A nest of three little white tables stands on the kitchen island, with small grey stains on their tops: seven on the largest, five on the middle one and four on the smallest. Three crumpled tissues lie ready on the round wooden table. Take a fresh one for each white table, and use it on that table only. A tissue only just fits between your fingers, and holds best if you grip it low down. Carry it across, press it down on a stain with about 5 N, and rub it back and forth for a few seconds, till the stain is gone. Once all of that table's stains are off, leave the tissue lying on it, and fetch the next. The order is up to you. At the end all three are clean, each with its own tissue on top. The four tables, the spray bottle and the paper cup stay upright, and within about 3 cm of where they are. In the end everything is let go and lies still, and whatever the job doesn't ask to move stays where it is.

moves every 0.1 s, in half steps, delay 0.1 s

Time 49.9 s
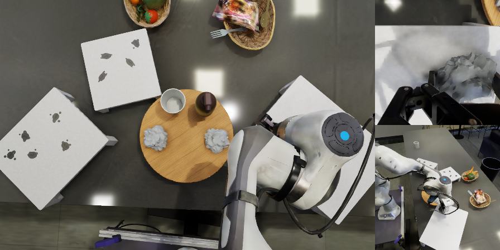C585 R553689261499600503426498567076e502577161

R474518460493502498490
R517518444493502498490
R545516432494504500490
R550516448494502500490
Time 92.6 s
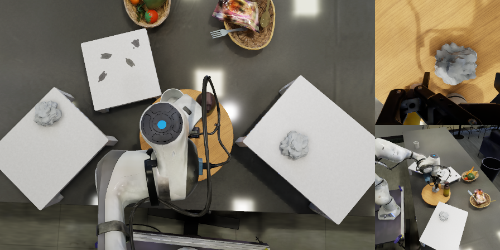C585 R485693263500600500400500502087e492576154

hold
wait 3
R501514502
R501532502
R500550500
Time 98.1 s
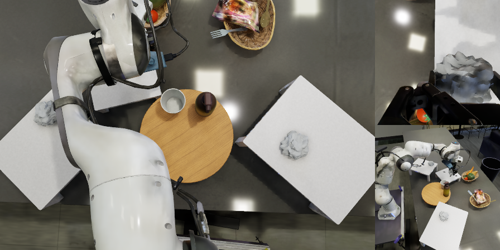C585 R457691324499600501403499475075e482604206

R474600612497490497490
R487584580499492498490
R497560549499494498490
R504544526
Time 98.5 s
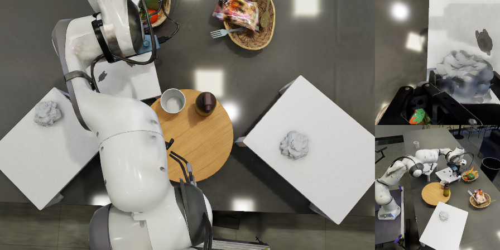C585 R452707337498600500404499472075e479622219

R507522515
R507522508497496497490
R508522506497496497490
R508522504496496495490
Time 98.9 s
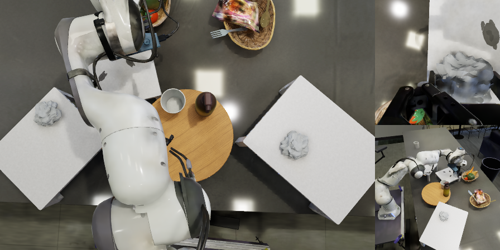C585 R452707338498600501404499472075e479625221

R507522502496496495490
R507520502496496495490
R507520502
R507520502
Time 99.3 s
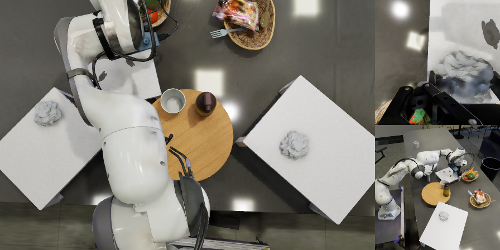C585 R452707338499600500404499472075e479626221

R507520502
R507520502
R507520502
R507520502
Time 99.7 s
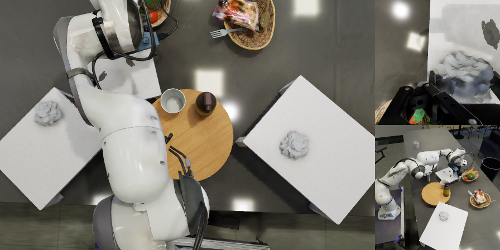C585 R452707338500600500404500471075e478627221

R507520502
R482518497
R455516492
R476516485
R505516477
R547516489
R577516502
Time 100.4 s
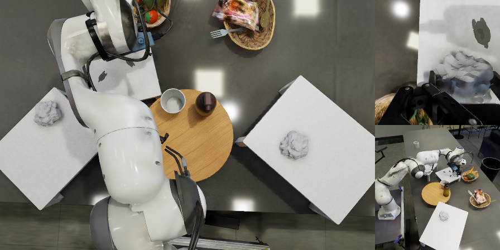C585 R449707338500600500405500470075e478627221

R570516515
R552516525
R502518518
R455518511
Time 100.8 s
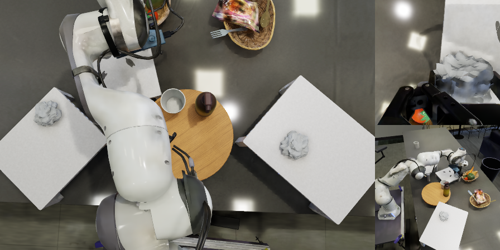C585 R457707340500600500404500471075e479629222

R437516494
R429518475
R470518466
R511518463
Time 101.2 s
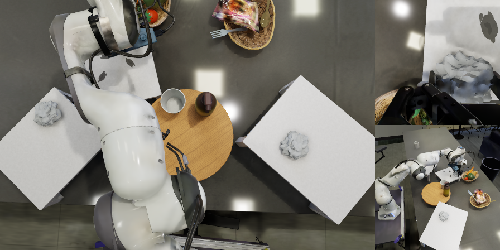C585 R448707339500600500405500469075e477631223

R556516477
R585516489
R575516504
R554516518
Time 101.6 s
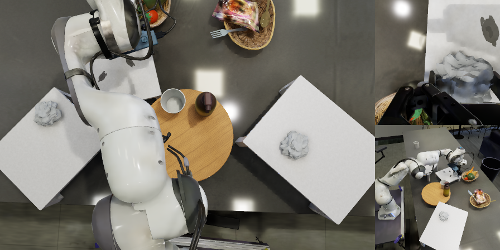C585 R454707340500600501404501470075e478629222

R499518511
R451516506
R433516489
R427516472
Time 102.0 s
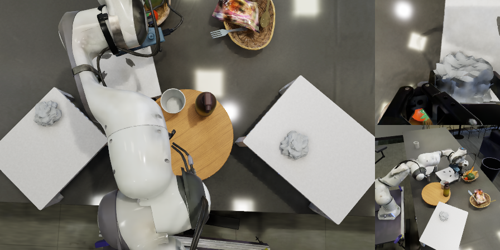C585 R453707341500600500405500470075e478631223

R469518464
R513518462
R557516475
R586516486496504501490
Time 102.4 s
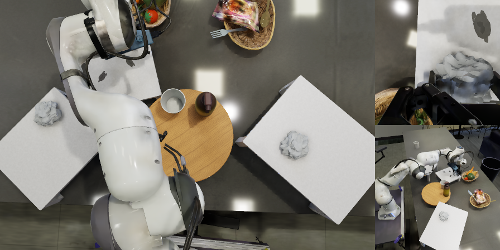C585 R449707339500600502405501469075e477630222

R577516502496504499490
R552516518
R497516511
R451516506
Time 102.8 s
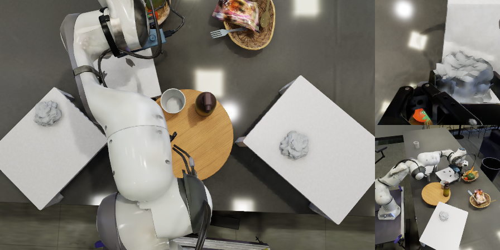C585 R457707340500600500404501471075e479629222

R434516491
R427516472
R437514439
R451512411
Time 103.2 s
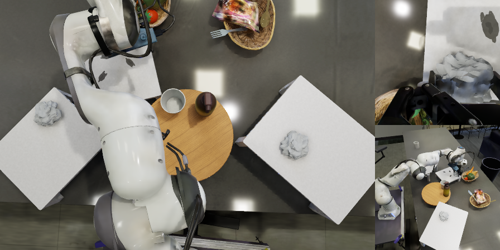C585 R448707340500600501405501469075e477629222

R465514383
R472516360496506499490
R507516369494506500490
R538516386492504501490
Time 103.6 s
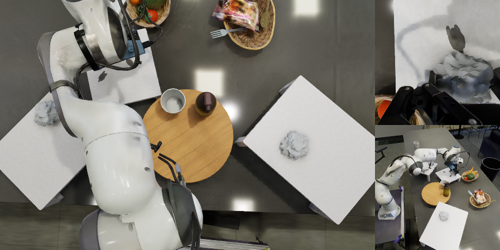C585 R441707330500600503405501469075e476618216

R571518422492504501490
R593516456494506500490
R573516486
R548516505
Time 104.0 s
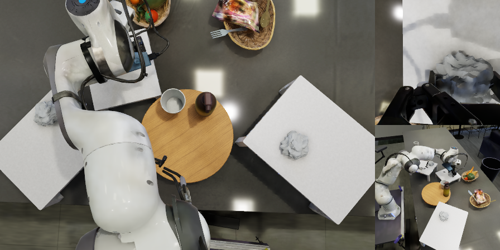C585 R450707325501600501405501470075e478610212

R494516502
R452516495
R436516479
R430516460
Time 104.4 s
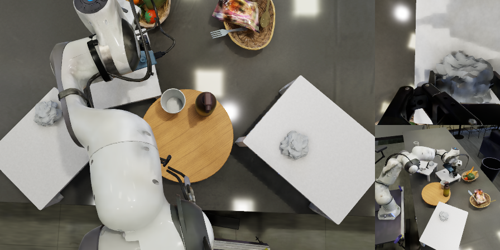C585 R448707325501600501405501469075e478610212

R473516465
R518516471
R535516478
R535514478
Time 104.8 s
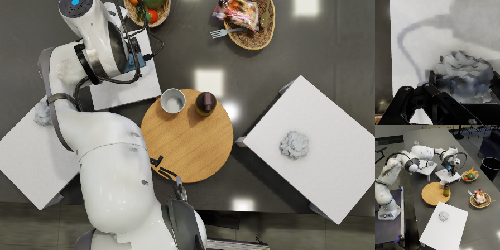C585 R444707324501600501405501469075e476610212

R530514477
R524514477
R520514478
R520514478
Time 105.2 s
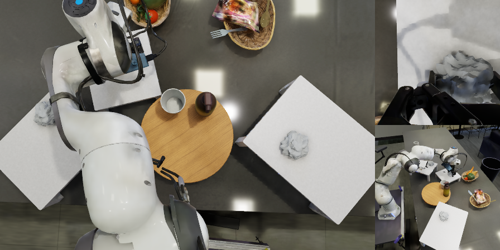C585 R445707324501600501405501470075e477610212

R520514478
R520514478
R520514478
R520514478
R520514478
R520514478
R520514478
R520514478
R544516481
R569516485
R563516498
R546516512
R497516505
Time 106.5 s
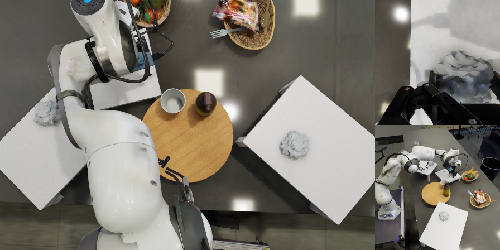C585 R451707325501600500404501471075e478610212

R455516498
R439516480
R432516461
R471518457
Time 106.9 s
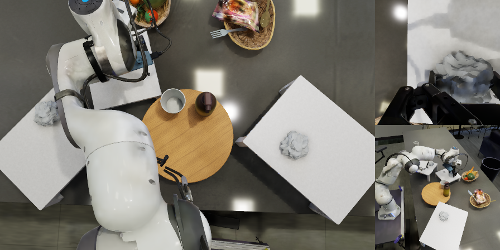C585 R445707325501600501405501469075e478610212

R511518456
R554516473
R582516487496504501490
R573516503
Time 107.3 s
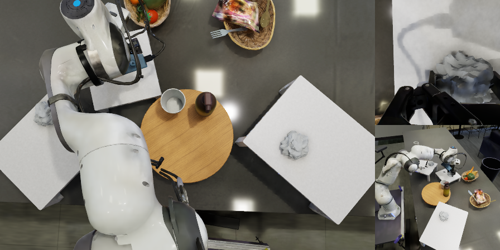C585 R446707324501600501405501469075e477610211

R551516515
R500518506
R453516499
R437516481
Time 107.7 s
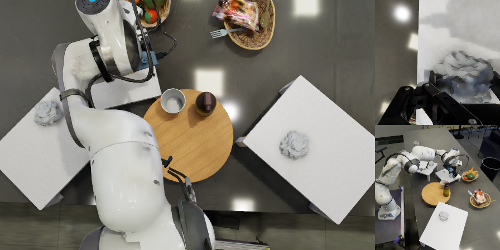C585 R451707325501600501405501470075e479610212

R430516462
R411514473
R393512489496506501490
R377514505496506501490
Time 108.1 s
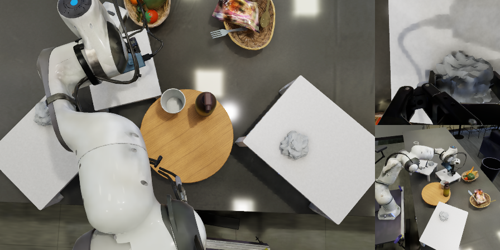C585 R439707323501600501405501468075e474612212

R370518520496506501490
R430518517
R491518511
R547518520
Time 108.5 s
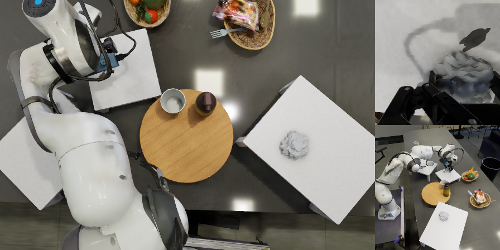C585 R424707324500600501405500468075e469618214

R578516531
R566516541
R542518545
R490518527
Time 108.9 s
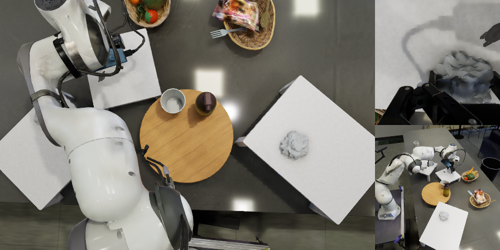C585 R433707329500600500404500471075e471620216

R446518509
R432516487
R431518464
R474518460
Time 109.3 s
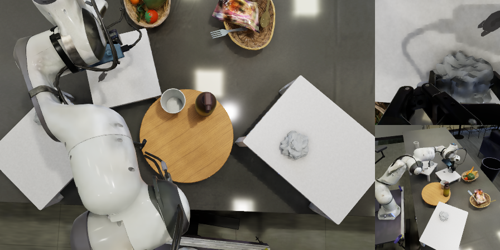C585 R426707329500600500405500469075e469624218

R515518463
R558516485
R584516499
R572516514
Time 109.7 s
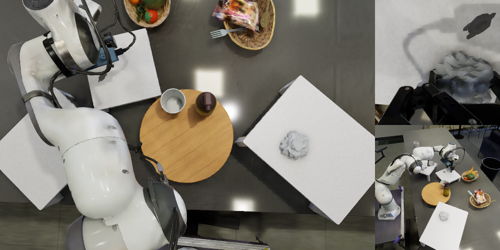C585 R427707328500600501405500470075e469623217

R550518523
R497518509
R453516499
R438516478
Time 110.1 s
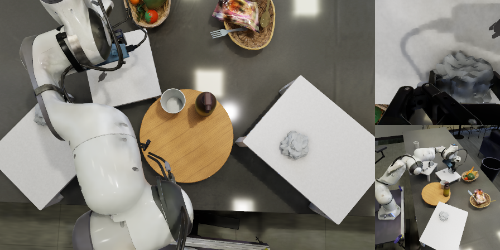C585 R431707331500600500404500471075e470623218

R432516461
R473518458
R515518461
R558516483
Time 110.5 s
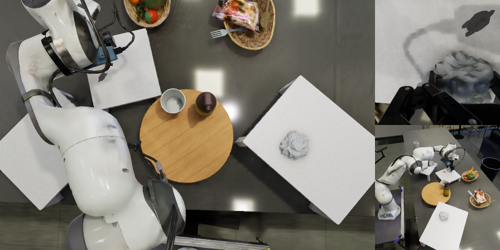C585 R424707328500600501405500469075e468624217

R583516497
R563516504
R530516507
R506516500
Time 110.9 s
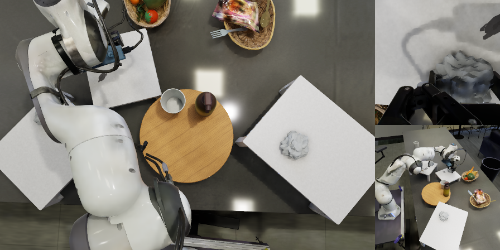C585 R431707330500600501404500471075e470622217

R496516495
R496516495
R496516495
R496516495
R496516495
R496516495
R496516495
R496516495
R496516495
R496516495
R496516495
R496516495
R478516499
R460516501
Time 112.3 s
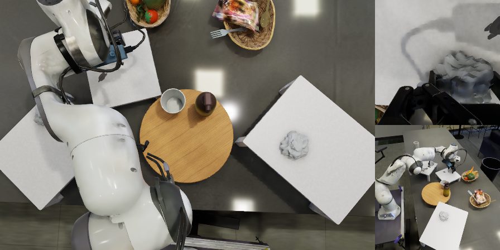C585 R431707330500600500404500471075e470623217

R448516484
R442516466
R452514432
R463512403
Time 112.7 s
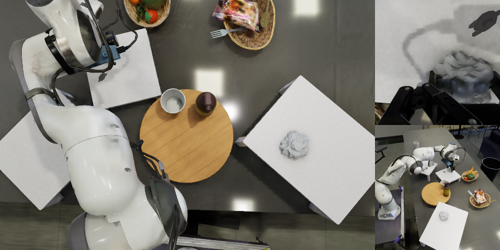C585 R424707328500600501405500469075e468622216

R475514375
R485516353
R518516370496504499490
R551516392496504499490
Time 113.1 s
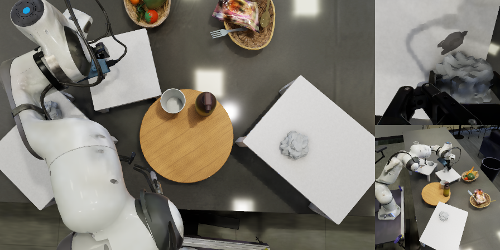C585 R418707318500600502405500468075e468613211

R583518432494506500490
R599516469496506499490
R578516495496504499490
R550516511
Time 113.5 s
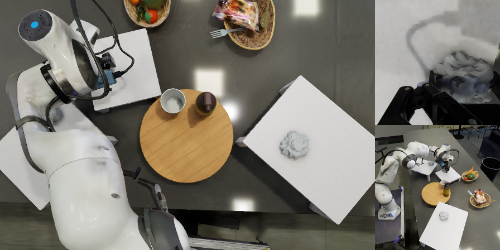C585 R427707314501600501405501470075e470607207

R497518499
R458516487
R443516468
R439516451
